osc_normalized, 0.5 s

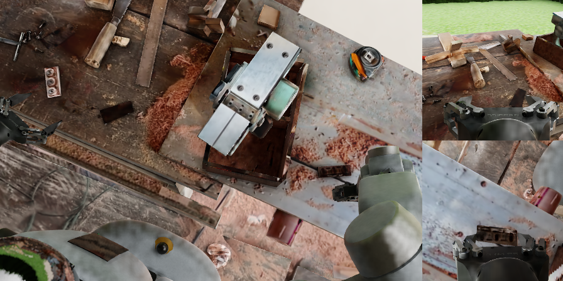R 435 -419 86, 2 -1 -100, -51 86 -2, 79. L 304 329 160, 80 -24 -55, -28 -96 2, 102. Camera 142 -178 1371, 20 10 -97, 43 -90 0

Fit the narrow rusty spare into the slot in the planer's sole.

[0.074, 0.510, 0.644, -0.047, -0.164, -0.313, -0.27, 0.000, 0.000, 0.000, 0.000, 0.000, 0.000, -1.00]
